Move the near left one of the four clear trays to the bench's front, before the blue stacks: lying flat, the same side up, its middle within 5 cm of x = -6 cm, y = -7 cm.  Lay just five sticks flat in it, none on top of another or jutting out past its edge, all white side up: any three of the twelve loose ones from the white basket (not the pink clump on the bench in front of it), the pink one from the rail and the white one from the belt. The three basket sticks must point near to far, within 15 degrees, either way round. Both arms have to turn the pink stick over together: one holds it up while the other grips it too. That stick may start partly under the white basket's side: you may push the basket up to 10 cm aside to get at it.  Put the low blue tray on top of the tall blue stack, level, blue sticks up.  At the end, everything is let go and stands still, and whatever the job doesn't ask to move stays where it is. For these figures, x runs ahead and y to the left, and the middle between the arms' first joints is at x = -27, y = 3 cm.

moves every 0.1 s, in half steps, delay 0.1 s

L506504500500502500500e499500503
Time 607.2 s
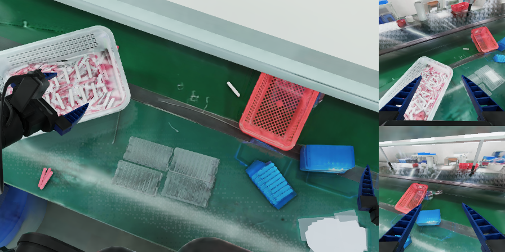C573 R609723295509527596600501490102e562714176 L434723342557555561572503430102e404710241

L523514498498508505500e498498507
L547528496495518510500e495496517
L571540490495526515500e494496525
L585552483493534517500e495494529
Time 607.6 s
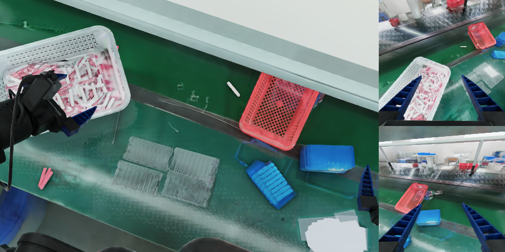C573 R609723295509527596600501490102e562714176 L440727342559559555566505425102e404709243

L594562471492540520500e496492535
L596572460492544524500e494490538
L593582444491548529500e493488541
L582586433492550531500e493486541
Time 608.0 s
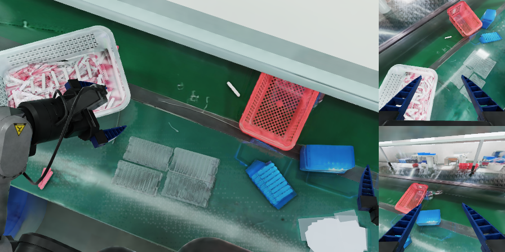C573 R609723295509527596600501490102e562714176 L458740335561571535541509409102e403708250

L566588424492550531500e495486540
L549590417492550531500e494486538
L531588415492548532500e496484535
L515582416492544531500e495484534
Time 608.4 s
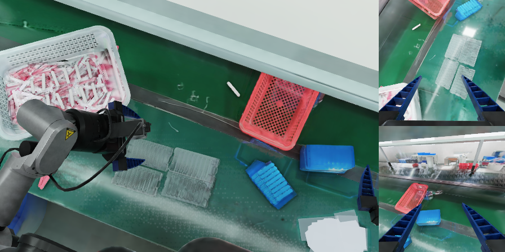C573 R609723295509527596600501490102e562714176 L471760318549587508501508400102e401704258

L501572419493542528500e495484529
L488562430494536525500e495486523
L484550442495530521500e496488518
L485536457497522516500e496490514
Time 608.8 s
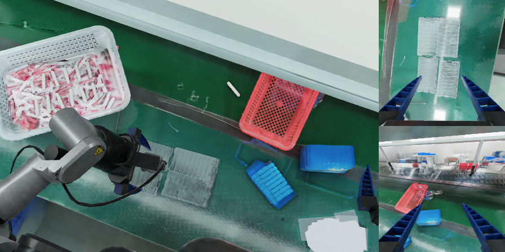C573 R609723295509527596600501490102e562714176 L470772305535593494477502403102e400702262

L489520474499514509500e496494508
L497506491499506503500e499498503
hold
hold
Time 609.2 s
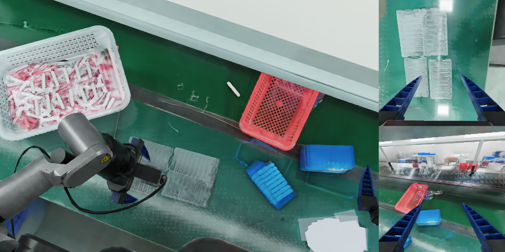C573 R609723295509527596600501490102e562714176 L469776300529595490469500405102e400701264

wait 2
R482516510496494499500e503502508
R435558533484480502500e509506525
R371608554466460501500e517510547
R321640557454442497500e523512566
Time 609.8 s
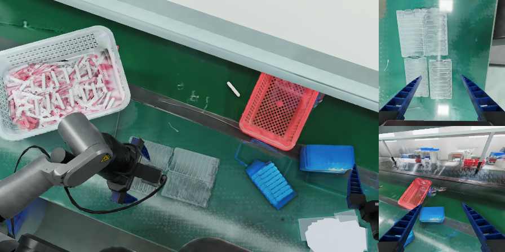C573 R597735300497540592600500504102e564715181 L469776300529595490469500405102e400701264

R301652536448434491500e525510578
R313648504445432483500e523506579
R347630475448438478500e521502573
R398600464458450477500e517498560
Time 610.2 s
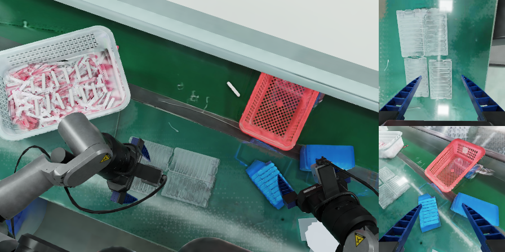C573 R565763302469569566591500542102e568717193 L469776300529595490469500405102e400701264

R443560471475468483500e511498537
R480522490491486493500e505498515
R497504499
hold
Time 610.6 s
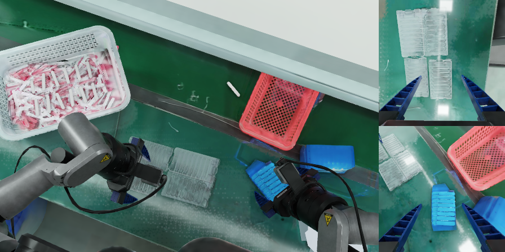C573 R555773298465581548581500559102e570717200 L469776300529595490469500405102e400701264

hold
hold
R502512499500498500486 L500510500500500500476
R503522501500498500485 L502516499500500500476
R503524503500498500491e524492502 L501518497500500500486e492484513
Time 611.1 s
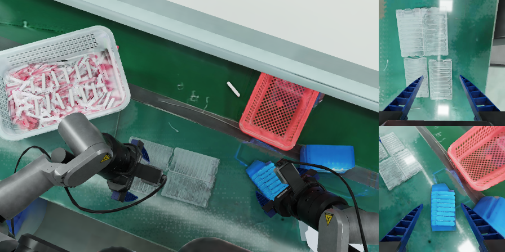C573 R555775298465581548580500560093e570716200 L469777300529595490469500405086e400701264

R499518503e529490503 L501514497e488478519
R502516499 L496512499
R500512500 L499510498
R499510503500498500500 L500508500
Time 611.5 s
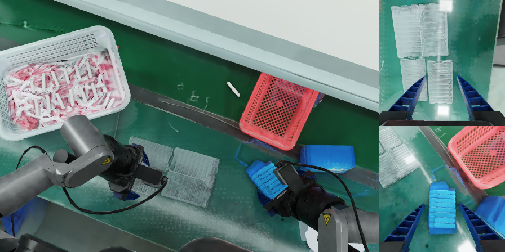C573 R555778298465581547580500560088e573715200 L469779300530595490469500405079e399699266

R499508503 L501508497e496488512
R499508503e512494504 L502508499e495486515
R499508503e512494504 L497508499
R500506500 L497504499
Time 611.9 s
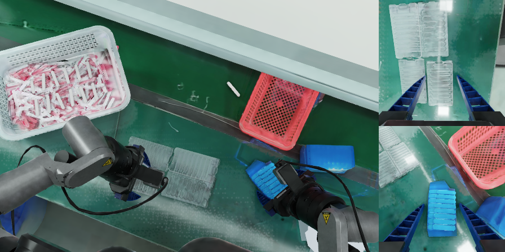C573 R555780298464581547579500561088e574715201 L469781300530595490469500405079e399698267

hold
hold
hold
R501500502500498500468 L498502501500500500481
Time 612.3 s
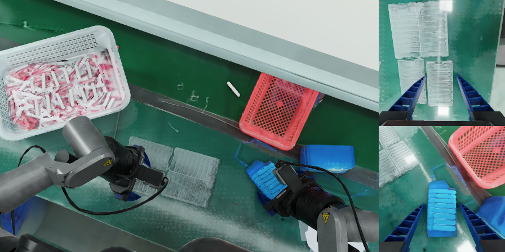C573 R555780298464581547579500561088e575715201 L469781300530595490469500405079e399698268

R500500500500498500468 L500502500500500500481
R500500500500500500480 L499500498501500502488
R500500500500500500486 L499500498501500502492
R500500500500500500486 L499500498500502500492
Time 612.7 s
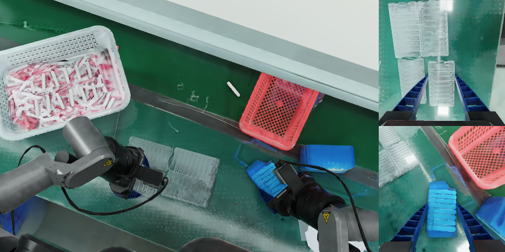C573 R555780298464581547579500561071e575715201 L469781300529595491469500405068e399698268

R499500498500500500486 L500500500500502500492
hold
hold
hold
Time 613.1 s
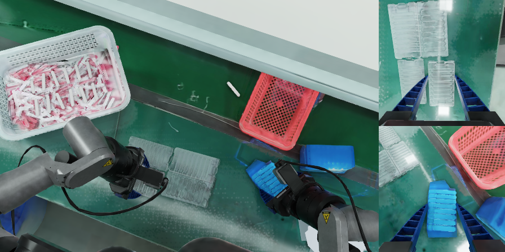C573 R555780298464581547579500561071e576714202 L469781300529595490468500405068e399698268

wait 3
R505494502498494501490e512494511
R516470509497482499490e539480533
R537434521497466499490e571458558
R552400528499458498490e587436573
R564380531503458497490e587422573
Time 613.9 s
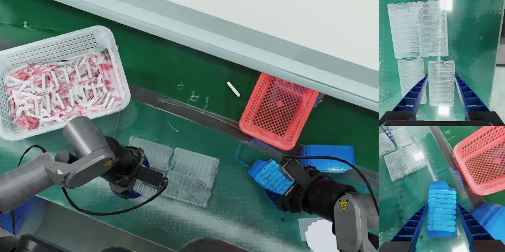C573 R558772299455581538567503574071e584709208 L469781300529595490468500405068e399698268

R556380527505464496490e573422561
R540414518503478497490e544444540
R519462510501492497490e517476517
R505492502
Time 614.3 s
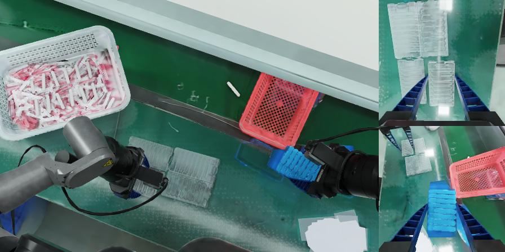C573 R567752303449581529550500587071e596697218 L469781300529595490468500405068e399698268

hold
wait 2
R506502504e501498502
R524508513501502502490e501496510
R545516525501506502490e500492519
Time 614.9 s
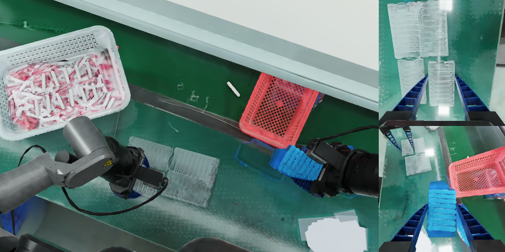C573 R569753304449581529550500587071e597696220 L469781300529595490468500405068e399698268

R562522531500510500490e501488527
R570524535502512499490e501484532
R573526532503512501490e499482534
R569526522501512502490e499480534
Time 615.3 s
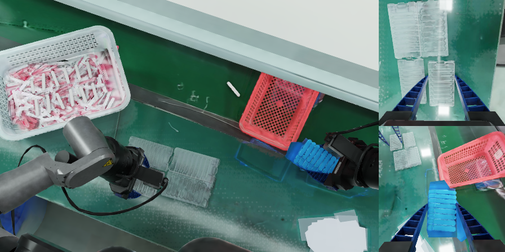C573 R581758309451581532555500584071e597694224 L469781300529595490468500405068e399698268

R559522517501512502490e499482532
R544518512500508500490e499484526
R526510508e498490518
R510502505e499494509
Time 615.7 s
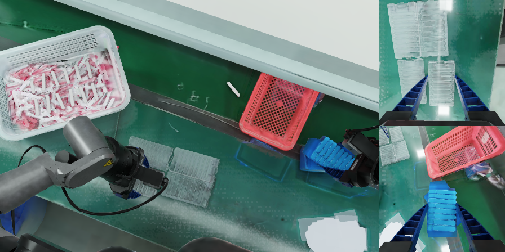C573 R593763311453581535560500580071e597690229 L469781300529595490468500405068e399698268

R501498504
hold
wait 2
L516486490e502502499
L543454472e510508503
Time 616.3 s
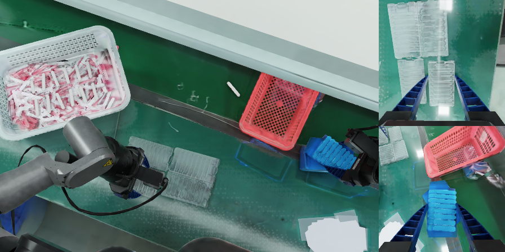C573 R593762312453581535560500580071e596690230 L469781299529595490469500405068e399698268

L566426458e515512507
L556432467e513510508
L527466486e506504504
L510492499
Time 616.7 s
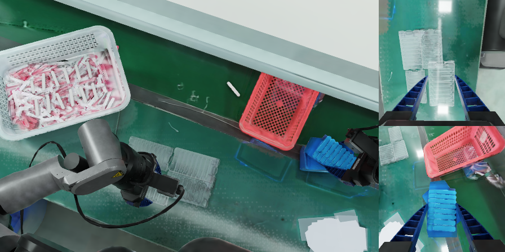C573 R593762312453581535560500580071e596690230 L478770293529595490468499405068e401699269

L503498501
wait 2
L517504494499498498490e509508501
L557516480494500496490e536526511
L610528457489504493490e576548522
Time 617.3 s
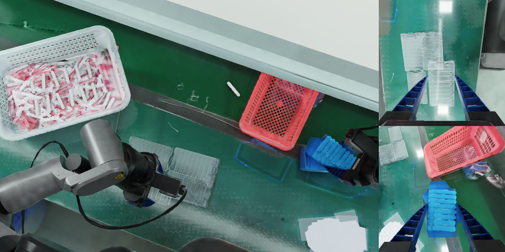C573 R593762312453581535560500580071e596690230 L483771292530595489469499405068e407702271

L654530433487510492490e611556533
L678526410489518493490e640552537
L680518396497526497490e657538536
L665510391504532501490e661520530
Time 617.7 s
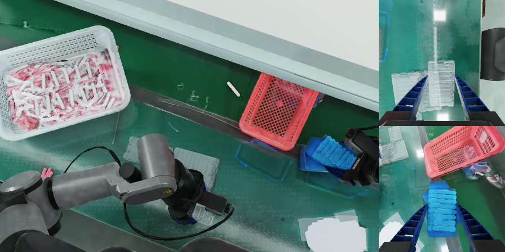C573 R593762312453581535560500580071e596690230 L511776278532593480462493408068e426710276

L634504400512532504490e648504522
L595500422516528503490e617494512
L555500451511520502490e572492504
L521500480504508501490e530496502
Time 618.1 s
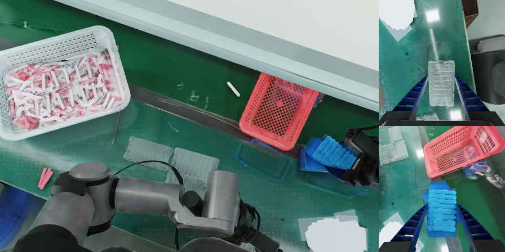C573 R593762312453581535560500580071e596690230 L535777260526595482445499416068e451712279

L505500496
hold
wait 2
R500506500 L502506499
R500510500 L502510499
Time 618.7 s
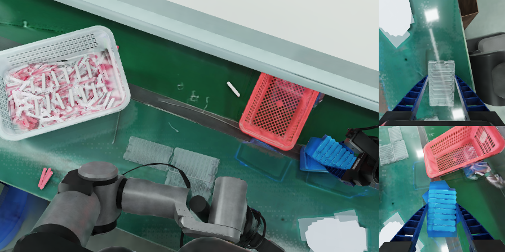C573 R593763312453581536560500580071e596690230 L537777259526595482444500417068e455711280

R497512499 L500512500e504484522
R498510501 L499510498e506478530
R498510501 L498510505
R498510501 L498512501
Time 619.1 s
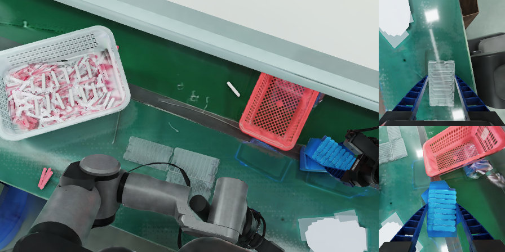C573 R593765312453581536560500580071e596690231 L537780259526595482444500417068e455709283

R497508499e506492500 L499508498
R497506499e508492497 L499504498e506486517
R503504497 Le506484517
R500500500 L498502505
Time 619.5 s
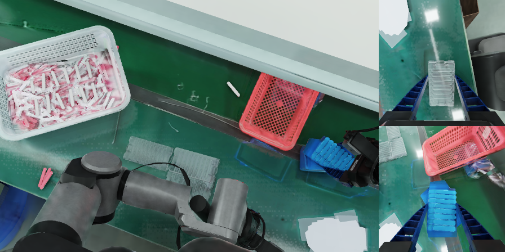C573 R593766312453581535560500580071e597689231 L537781259526595482444500417068e455708284

hold
hold
R499500498500502500516 L500500500500500500514
R499500498500502500516 L500498500500500500513
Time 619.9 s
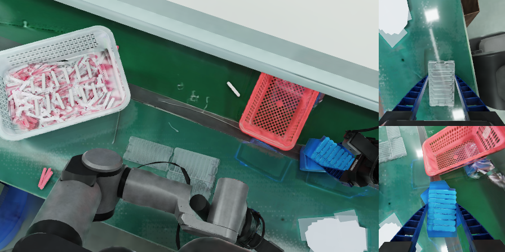C573 R593765312453581536560500580072e597689231 L537781259526595482444500417069e456706286

R499478498500500500512 L500476500500500500509
R500454500 L500452500e509468533
R500464500 L503464501e509470531
R501490497 L501488504
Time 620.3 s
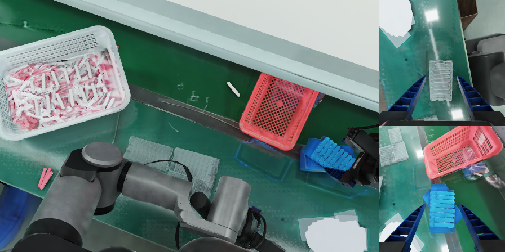C573 R593759312454581536560499580085e598688229 L537775259526595482444500417079e456704288

R501504496
hold
hold
hold
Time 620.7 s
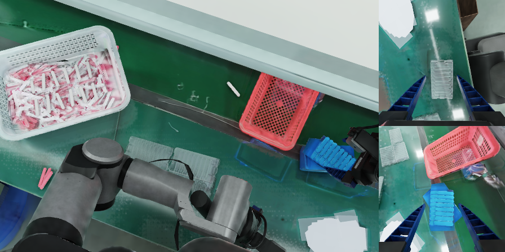C573 R593760312454581536561500580085e599688229 L536775259526595482444500417079e456702290

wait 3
L506502536500486500500e497496503
L515504633502448499500e482488515
L507500756504402499500e463476528
L475486839502374495500e451466536
L471486720502420495500e467476522
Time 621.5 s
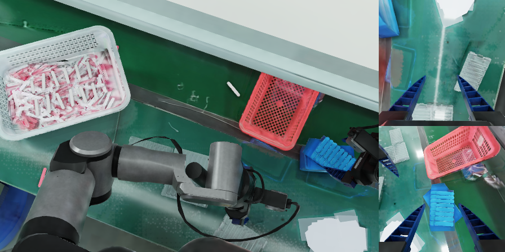C573 R593760312454581536561500580085e599688229 L537774302533594500500500400079e451699294

L446476708501424491500e467478520
L427466721499412485500e464476519
L412466707503424490500e464476519
L462484579502470495500e486490507
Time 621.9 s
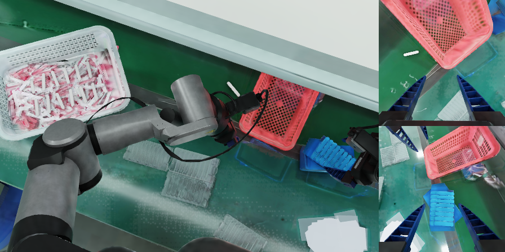C573 R593760312453581536561500580085e599688229 L524769343534592520551500414079e445694297

L495496515499494498500
hold
hold
hold
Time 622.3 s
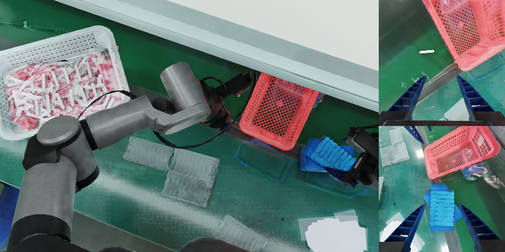C573 R593760312453581536561500580085e599688229 L523768344534592520553499415079e444694298

L504506518503494497500e505504496
L516516558513476489500e520512491
L525530595521458482500e541522483
L522542605524452477500e555528476
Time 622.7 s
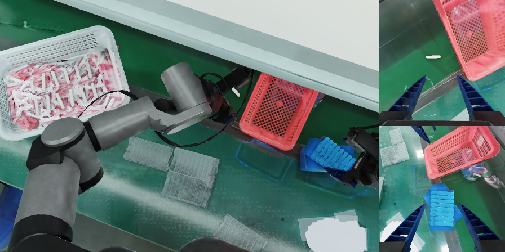C573 R593760312453581536561500580085e599688229 L526770356537587534566502425079e448695296

L517544590522458477500e556528474
L510542560517470483500e550522474
L508528529511484488500e534514482
L503514508504494494500e512506492
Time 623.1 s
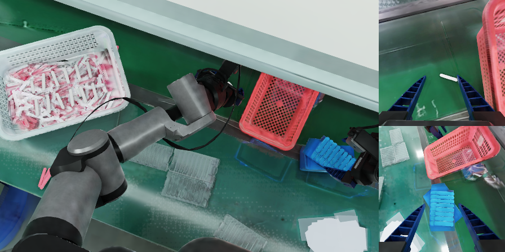C573 R593760312453581536561500580085e599688229 L529777370538576552581500441079e457699293

L496506501
L497504499
hold
hold
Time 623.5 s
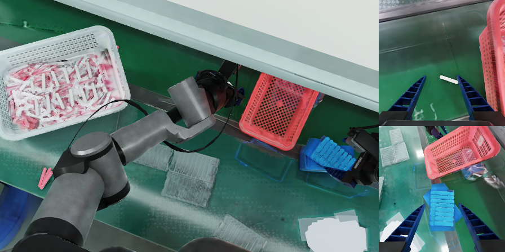C573 R593760312453581536561500580085e599688229 L530778370538575554582500443079e458700292

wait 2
L504510499499500503476
L509516497499500503476
L518512496500500500486
L514510497
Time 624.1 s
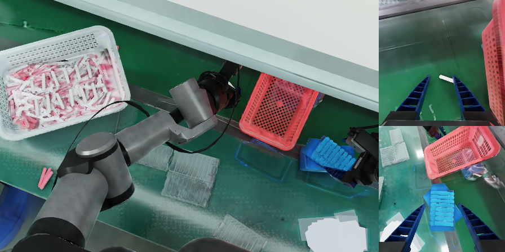C573 R593760312453581536561500580085e599688229 L531780370537576554582500443056e461700291

L510508499
L508506499
L510504499
L510506499
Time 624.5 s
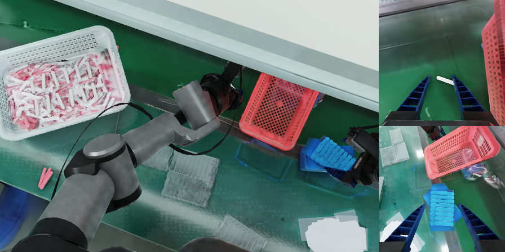C573 R593760312453581536561500580085e599688229 L532782370537576554582500443056e464699290

L509506497
L506504498
L503504497
L501504496
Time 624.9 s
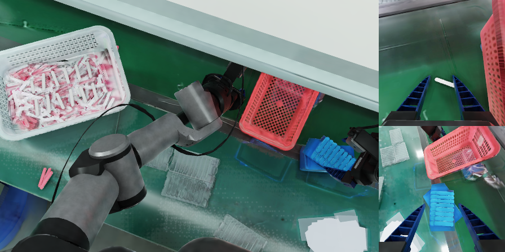C573 R593760312453581536561500580085e599688229 L533782370537575554582500443056e466699290

L501504496
L501504496
L501504496
L501504496
L501504496
L499504496
L499504496
L499504496
L499504496
L499504496
L499502496
L483502489495500504492
L471504485489500506492
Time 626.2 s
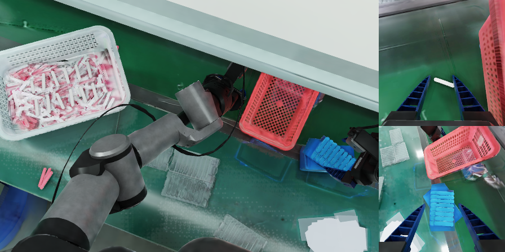C573 R593760312453581536561500580085e599688229 L533782369537576554582500443055e466699290

L466504489489500506494
L469504492492498507500
L474504492494498506500
L478504493495498504500
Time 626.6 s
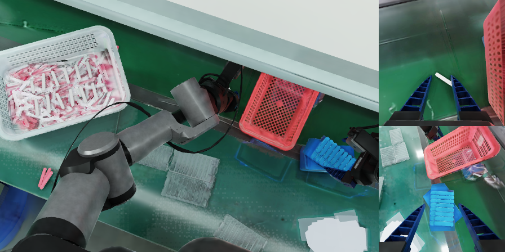C573 R593760312453581536561500580085e599688229 L528782366534581548582500442047e460699292

L481504494495500504500
L482504496
L482504496495498504500
L482504496495498504500
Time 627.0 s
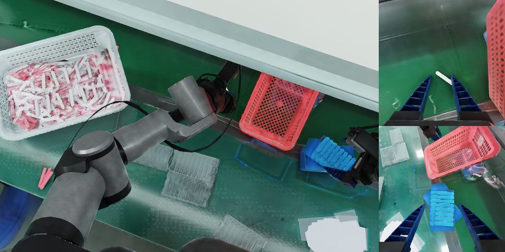C573 R593760312453581536561500580085e599688229 L526782365533582546582500442047e458699292

L482504496
L484504497
L489504500
L492504501
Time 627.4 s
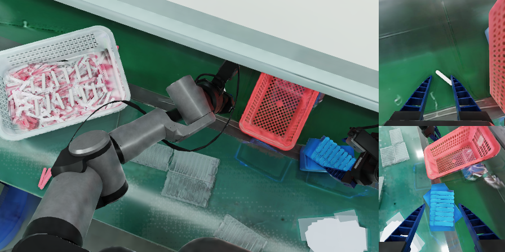C573 R593760312454581536561500580085e599688229 L525782364533583545582500442047e457699292

L492504501
L492504501
L492504501
L492504501
L492504501
L492504501
L492504501
L492502501
L492502501
L492504503
L494504502
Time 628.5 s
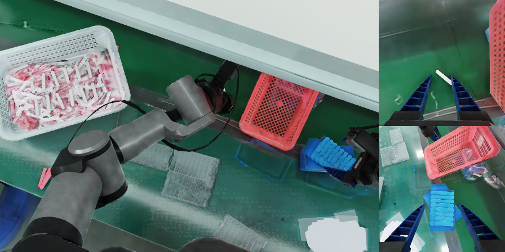C573 R593760312454581536561500580085e599688229 L525782364532583545582500442047e457699292

L494502502
L494502500
L494504500
L494504500
L494502500
L494502500
L496504501
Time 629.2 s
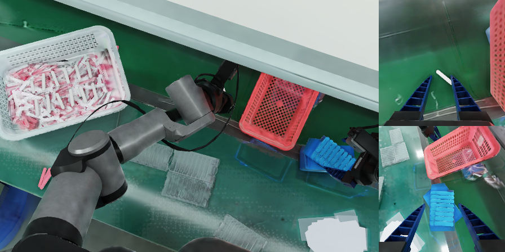C573 R593760312454581536561500580085e599688229 L525782364532583545582500442047e457699292

L496504501
L496502499
L496502499
L496504499
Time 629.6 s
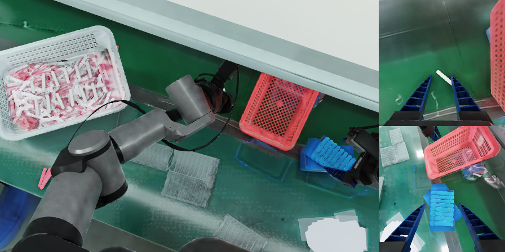C573 R593760312453581536561500580085e599688229 L524782364532583545582500442047e457700292

L486502496498492501490
L479502495498488501490
L477502495498488501494
L482502496500490500500
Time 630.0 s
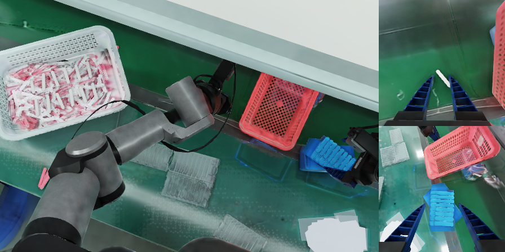C573 R593760312453581536561500580085e599688229 L522782364530584546585500447038e455700292

L482502496501492502500
L484502497501494502500
L486502496498492501500
L485502499498492501500
